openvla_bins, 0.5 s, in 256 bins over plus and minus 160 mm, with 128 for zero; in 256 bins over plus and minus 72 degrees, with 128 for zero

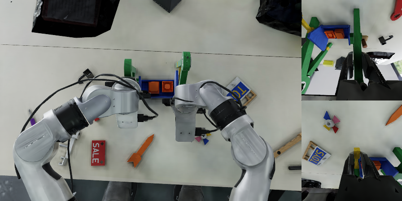R 86 30 793, 0 22 98, -100 0 0, 14. L -55 -37 738, 0 -23 97, -100 -1 0, 16. Camera 834, 0 -24 -97

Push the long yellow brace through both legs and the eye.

128 127 128 128 128 128 0 128 129 128 128 128 129 124
